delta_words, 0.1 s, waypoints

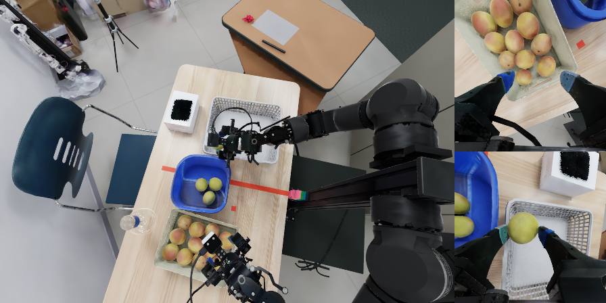R -32 725 258, -51 82 27, 11 -25 96, 46. L -21 718 -103, -30 93 20, 72 8 69, 77. Camera 850, 0 95 30, 100 0 0

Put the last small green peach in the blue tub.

R left 12 up 12 near 64 tipnear 1 ccw 9 tipright 1 close 28 L right 6 up 23 away 14 tipaway 5 cw 8 tipleft 7 open 1
